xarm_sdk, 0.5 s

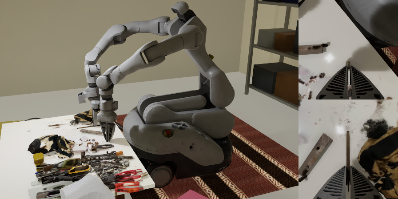R 509 -63 14, 0 0 -100, 9 -100 0, 9. L 462 163 15, 0 0 -100, -81 58 0, 6. Base. Camera 673 1799 844, -24 -91 -34, -97 26 0
right.set_servo_cartesian([509.2, -63.4, 14.5, -179.7, -0.2, 4.9])
right.set_gripper_position(61)
left.set_servo_cartesian([462.3, 162.8, 14.9, -179.8, 0.1, -125.6])
left.set_gripper_position(44)
base.move(0.0, 0.0, 0.0)

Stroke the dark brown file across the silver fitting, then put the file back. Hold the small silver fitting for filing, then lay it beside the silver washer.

right.set_servo_cartesian([506.9, -66.4, 44.5, -180.5, 0.1, 5.7])
right.set_gripper_position(0)
left.set_servo_cartesian([463.4, 159.1, 45.4, -175.2, -8.1, -118.3])
left.set_gripper_position(0)
base.move(-0.2, 0.0, 0.0)
